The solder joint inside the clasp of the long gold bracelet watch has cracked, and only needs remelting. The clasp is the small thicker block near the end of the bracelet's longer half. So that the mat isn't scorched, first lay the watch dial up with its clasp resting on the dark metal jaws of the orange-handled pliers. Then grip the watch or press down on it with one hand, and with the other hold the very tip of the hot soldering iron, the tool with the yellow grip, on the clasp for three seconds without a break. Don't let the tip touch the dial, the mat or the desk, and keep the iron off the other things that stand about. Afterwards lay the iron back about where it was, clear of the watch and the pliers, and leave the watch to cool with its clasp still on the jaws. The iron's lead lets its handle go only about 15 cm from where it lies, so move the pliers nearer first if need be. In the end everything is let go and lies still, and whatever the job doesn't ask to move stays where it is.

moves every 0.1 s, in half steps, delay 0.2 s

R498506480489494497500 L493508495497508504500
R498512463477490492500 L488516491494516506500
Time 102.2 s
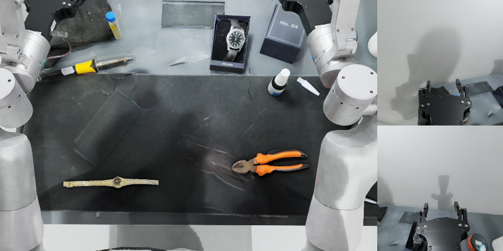C576 R545653357483523596598500517071e560682228 L438658357514527595599498486071e419682227

R503508439467484486500 L475528488490518510500
R501510419456478483500 L473532485489522513500
R510512415452478476500e767326519 L467536482487528514493
R510534389435472470500e763274521 L463542479485532518493
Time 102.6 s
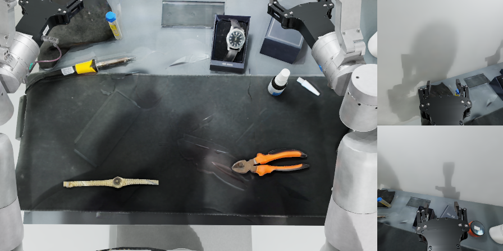C576 R543655347474542587596501528071e573677230 L436662354527533590596502471071e408678226

R518552362418468463500e751220524 L459542479485532518493
R533566340405464457500e723180523 L461538478485532518500
R551580323407458444500e688160506 L461540478485534518495
R579584312415456437500e646154483 L462540480486534517500
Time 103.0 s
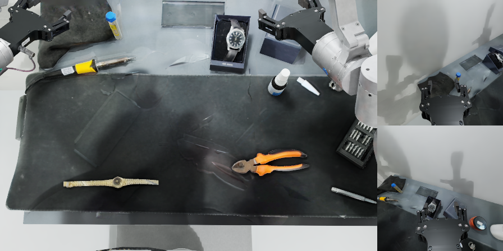C576 R533657338462558572589501546071e597657235 L429671349543547577585508447062e391667226

R615578327428460437500e594186467 L463538482485532518494
R615574331434460443500e549228461 L464538484485532518500
R609580333436456446500e522258470 L467534486486534517495
R604586333438448445500e502296483 L470532487486534517500
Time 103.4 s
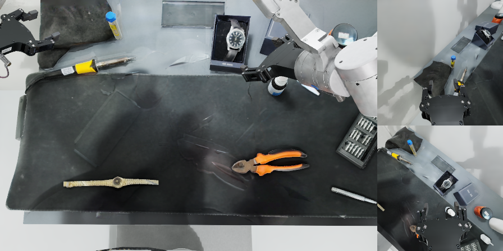C576 R528667319465584541569493572071e611624242 L423679344555560558567509426056e380655230

R596592339452436454500e499338473 L474530487486532517495
R588596353465426462500e500380468 L477532488486530517500
R572600369477418471500e501424472 L481546486487530514494e499462544
R549598391487414480500e499466487 L486558483488530511495e503468542
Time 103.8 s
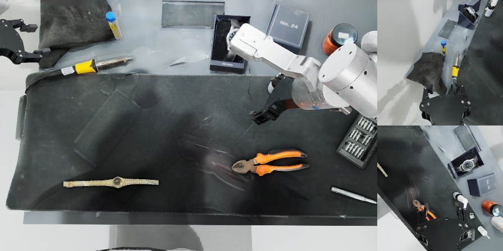C576 R534681301474595516544497590071e613606243 L418688339559573536545507411051e378647238

R524592411491420487495 L488564482486532517493
R503584432493434495495 L504564486486534517495
R499548464496466497500e498518513 L511534499492518507500
R500516484497492499500e503520501 L497506504
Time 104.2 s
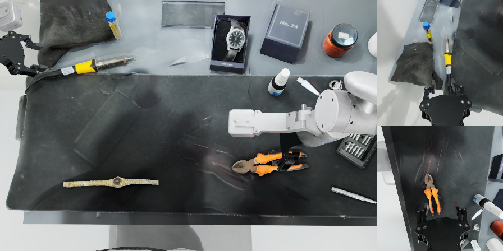C576 R540699284480598498489499599067e612600242 L417701335558581514521501402043e380643246

R497502495
R498502496
hold
hold
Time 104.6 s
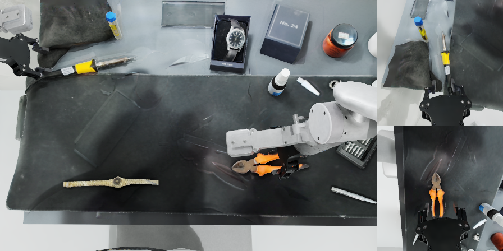C576 R540701283481598497486500599067e612601243 L417702335557581512520500402043e381641250

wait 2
R501516493500498500500
R503530489500496500500
R502522487
R502520492497498499500e504528498
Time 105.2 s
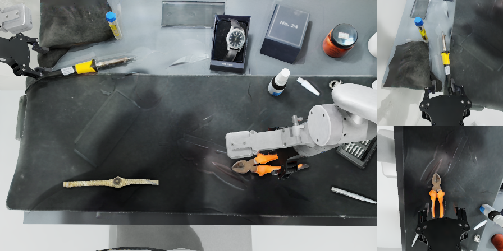C576 R540703281480598497484500599067e612603243 L417702336557581512520500402043e381641250

R503524496e504532500
R501528490498500501500
R501522493
R503516496
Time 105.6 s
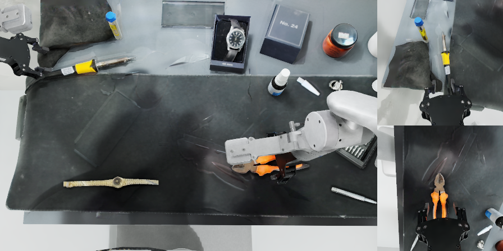C576 R540708280481598496482501598067e612606243 L417702336557581512520501402043e381641250

R503512496
R502512499
R502516499e501518502
R502518499e501520502
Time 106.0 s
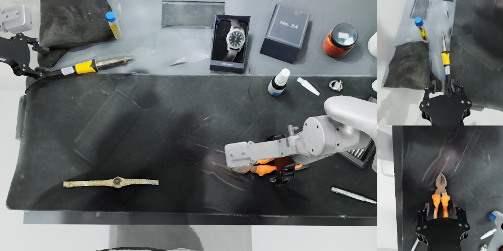C576 R540710280480598496482500598067e612608244 L417702336557581512520501402043e381641250

R503512496497500499460
R503504501499500498460
R501500502500500500460
R501500502500500500460
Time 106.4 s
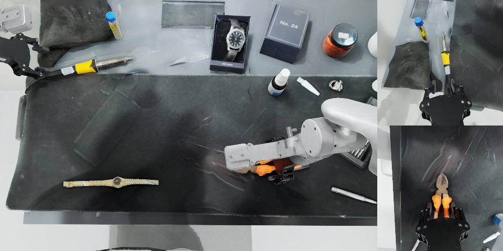C576 R540712279481598495481501598046e612609244 L417702336557581512520501402043e381641250

R501500502500500500460
R501500502500500500460
hold
hold
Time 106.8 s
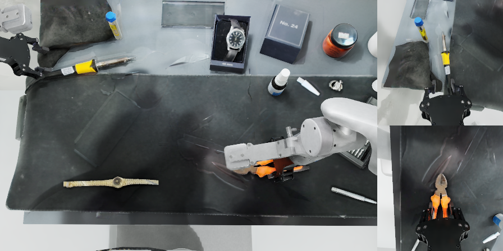C576 R540712279481598495481501598046e612609245 L417702336557581512520501402043e381641250

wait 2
R487480505500502500490
R474462507
R448464513503506501490
R433478514503512501490
R430488509500512500490
R429494507500512500490
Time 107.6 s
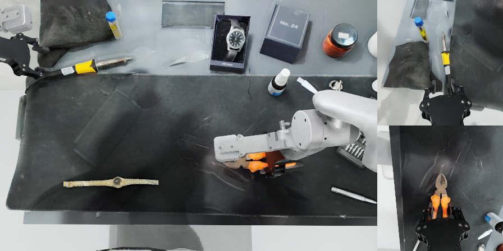C576 R531707282480598497488500599046e609609250 L417702336557581512520501402043e381641250

R427500513500514500490
R425502509498514501490
R454502503498506501490
R454502500498506501490
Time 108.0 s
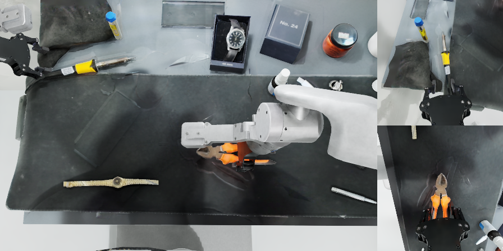C576 R517706285480598500500500600046e601614260 L417702336557581512520501402043e381641250

R441502510499514498490
R423502510500514500490
R450504500498508501490e462512530
R452504499498508501490e462502530
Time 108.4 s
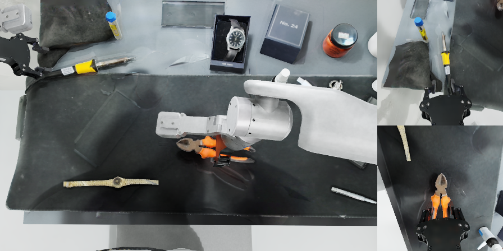C576 R506706288481598502509500600046e594620268 L417702336557581512520501402043e381641250

R443498518504512498490
R425496514501514502490
R455500505498506501490
R455500509500506500490e454490525
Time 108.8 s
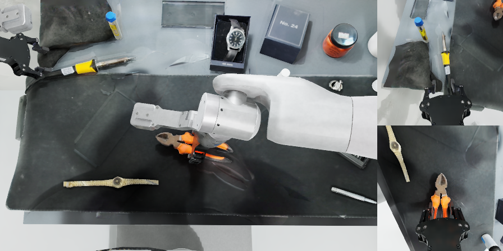C576 R495706289481598502518501598046e584623274 L417702336557581512520501402043e381641250

R441500512502514499490e440490531
R427496517504514500490
R455496509502506499490
R455500509500506500490e452474520
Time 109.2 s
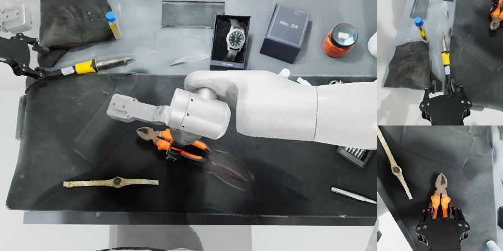C576 R484707291481598504527501596046e573622280 L417702336557581512520501402043e381641250

R450504509500510500490e443466520
R451500515504508500490
R461500512503508501490
R472508507e460474511
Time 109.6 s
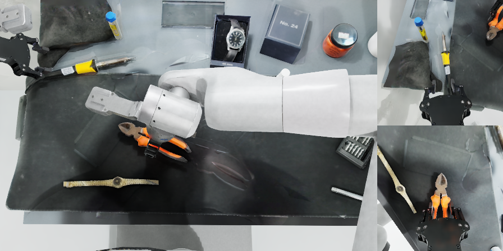C576 R474707293481598505533501594046e563619283 L417702336557581512520501402043e381641250

R480512504e464468509
R487508509
R488506507
R489508501500502500490
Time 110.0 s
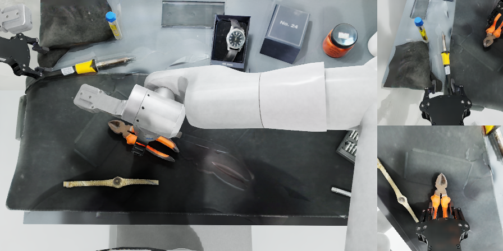C576 R470709294481598506535501594046e556616285 L417702336557581512520501402043e381641250

R491508500e479484503
R496510500e480480502
R498508505
R497506504
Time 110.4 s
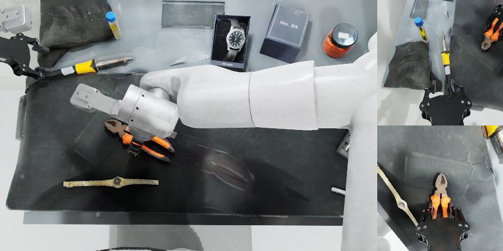C576 R468711294481598505536502593046e554615285 L417702336557581512520501402043e381641250

hold
hold
hold
hold
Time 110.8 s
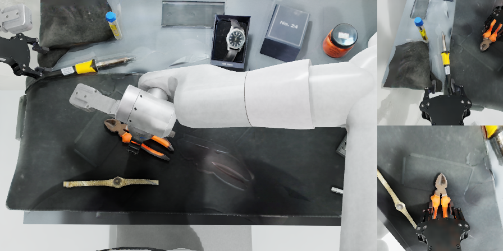C576 R467712295481598506536501593046e552615285 L417702336557581512520501402043e381641250

R500502500
R500504500
R500502500500500500519
R500500500499500498518
R500500500500500500516
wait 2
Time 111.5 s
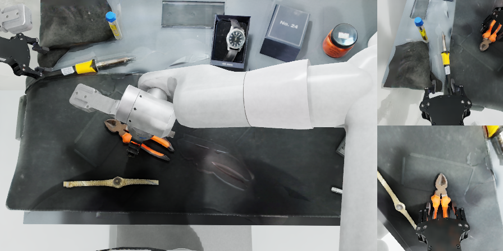C576 R467713295481598506536501593063e552615285 L417702336557581512520501402043e381641250

hold
hold
R501480497
R501460497
R497440495504492503500
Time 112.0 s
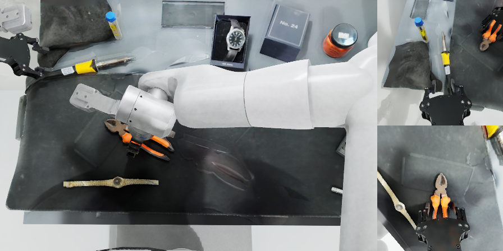C576 R468712294481598505536502593064e553613285 L417702336557581512520501402043e381641250

R496432484505488504500e511444496
R494452460502480508492e514458497
R493476447504472511492
R492492436501472511489
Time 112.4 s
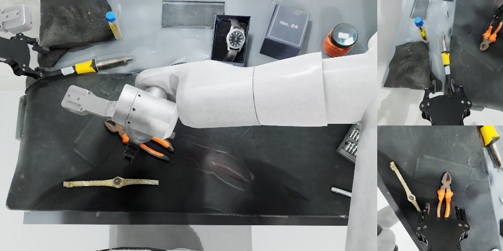C576 R466700289477597505527502596061e555608285 L417702336557581512520501402043e381641250

R490496441500478509493
R493498451501482506500
R498500471500490504500e500488500
R496500477500492504493e499488498
